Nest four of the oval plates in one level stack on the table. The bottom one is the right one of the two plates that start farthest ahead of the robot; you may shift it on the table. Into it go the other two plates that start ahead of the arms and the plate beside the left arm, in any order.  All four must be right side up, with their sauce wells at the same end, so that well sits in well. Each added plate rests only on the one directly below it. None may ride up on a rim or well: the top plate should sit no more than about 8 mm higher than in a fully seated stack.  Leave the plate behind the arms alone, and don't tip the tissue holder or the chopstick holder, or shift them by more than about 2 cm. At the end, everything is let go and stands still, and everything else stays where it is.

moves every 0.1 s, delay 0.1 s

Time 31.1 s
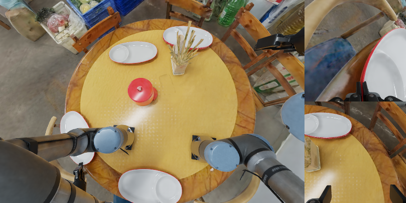C576 R589587316506589546599499489087 L381681198458566563507434574005

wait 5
L500495499
L499490500
L491482508500502500495
L483476515499503500495
L470471533500507500495
L459468549500510500495
L453467569500514500495
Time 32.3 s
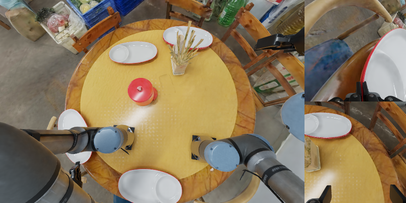C576 R589587316506589546599499489087 L376674203461566564509434574005

L450467584500516500495
L454468597500518500495
L459470607500519500495
L469473614500520500495
L478475618500521500495
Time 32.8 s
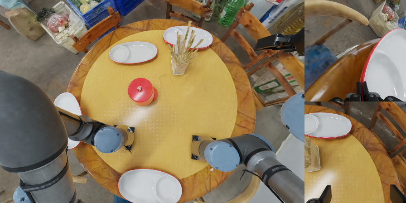C576 R589587316506589546599499489087 L362665229473567570522434572005

L490477621501521500495
L500479622501521500495
L511481622501521500495
L520483622501520500495
L530485620500520500495
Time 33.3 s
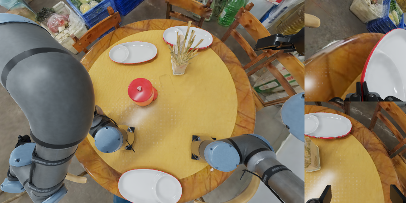C576 R589587316506589546599499489087 L359659265489566574537434565005

L537487618500520500495
L545489615500520500495
L551490613501520500495
L558491610501520500495
L563492608501520500495
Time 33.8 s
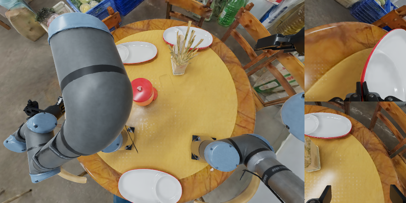C576 R589587316506589546599499489087 L370655300505566575550434556005

L569493605501521500495
L573494603501521500495
L577495600501521500495
L581496597501521500495
L584497594501521500495
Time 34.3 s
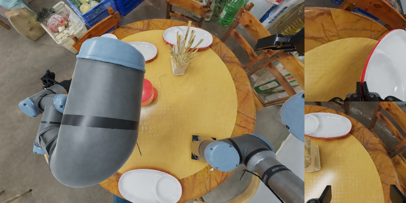C576 R589587316506589546599499489087 L391654331520566572561434544005

L586497592501521500495
L589498590500522500495
L591499588500522500495
L593500585500523500495
L595501583500523500495
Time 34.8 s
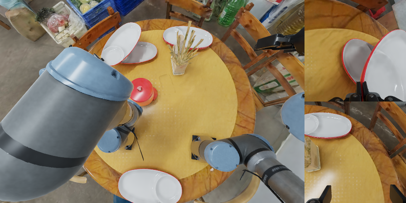C576 R589587316506589546599499489087 L416653359536566565569434529005

L597502581501524500495
L599503579501525499495
L601503577501526499494
L602504575500527499494
L603504573500529500494
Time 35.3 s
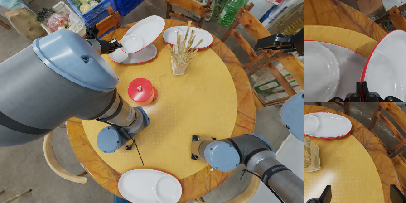C576 R589587316506589546599499489087 L444654383552566554574434510005

L604505571500530500494
L605506569500532500494
L606507567500534500494
L608507565500537499494
L609508564500539499494
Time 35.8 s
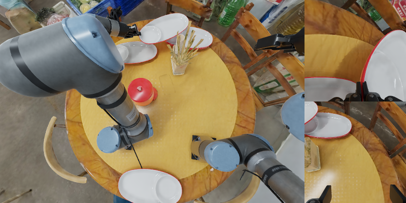C576 R589587316506589546599499489087 L473656405566566534574434486005

L606509560500542499494
L603510557500545499494
L589510548500543499494
L576510541500541499494
L557509530500532499494
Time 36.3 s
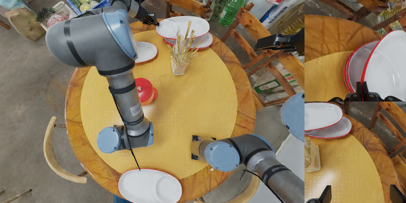C576 R589587316506589546599499489087 L502659423575566503560433456005

L541509523500524499494
L526507514500515499494
L516505508500508500494
L509503504500504500494
L505502502
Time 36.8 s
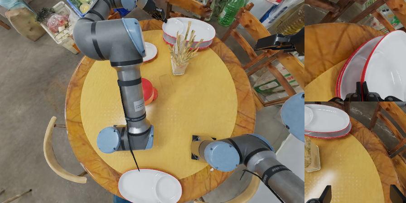C576 R589587316506589546599499489087 L511660429574566488550433445005

L504502501
L503501500
L502501500
hold
hold
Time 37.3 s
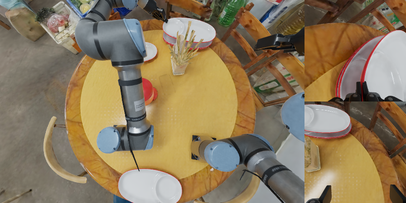C576 R589587316506589546599499489087 L512661429574566487549433444005

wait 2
L501502499
L502505498500498500494
L502512498500497500494
L502519497500496500494
L501521498500497500494
L501522499
L501520499
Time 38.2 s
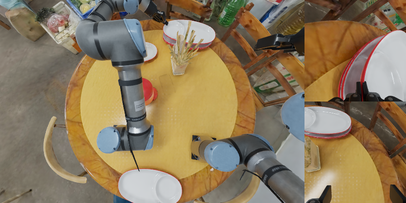C576 R589587316506589546599499489087 L513666429575566489551433446005

L500520499
L500519499
L500516499
L500511500500499500521
L499507500500499500521
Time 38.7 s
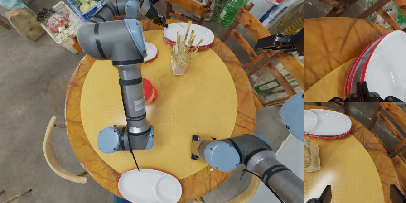C576 R589587316506589546599499489087 L513671429575566490551433446005

L499504500500500500521
L499502500500500500521
L499502500500500500513
hold
hold
